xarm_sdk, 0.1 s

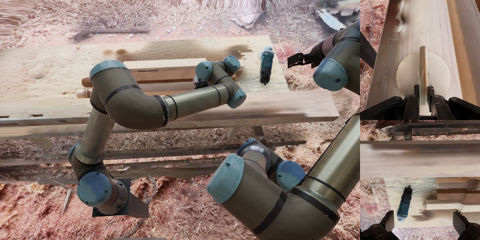R 371 -432 423, 46 1 -89, 2 100 2, 88. L 444 -40 108, 0 51 -86, 100 -2 -1, 14. Camera -162 43 1017, 48 -1 -88, -5 -100 -2
right.set_servo_cartesian([370.5, -432.3, 422.7, 178.6, 27.4, 178.0])
right.set_gripper_position(850)
left.set_servo_cartesian([444.1, -39.8, 107.8, -179.5, -30.9, 88.8])
left.set_gripper_position(140)

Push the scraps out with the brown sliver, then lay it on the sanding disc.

left.set_servo_cartesian([444.9, -39.3, 101.3, -179.4, -31.1, 88.8])
left.set_gripper_position(41)
